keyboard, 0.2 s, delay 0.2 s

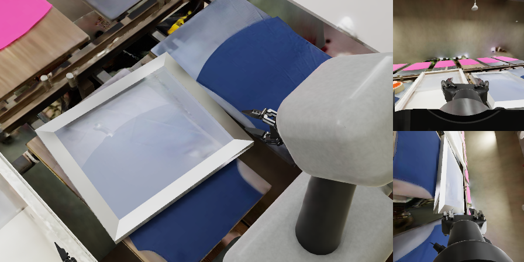R 139 1151 717, -82 31 48, -20 -95 25, 65. L -341 1031 304, -51 27 81, 85 0 53, 89. Camera 1266, 0 86 51, 100 0 0

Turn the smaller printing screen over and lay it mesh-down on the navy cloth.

R> d3 f1 s10 i1 q1 l1 x1
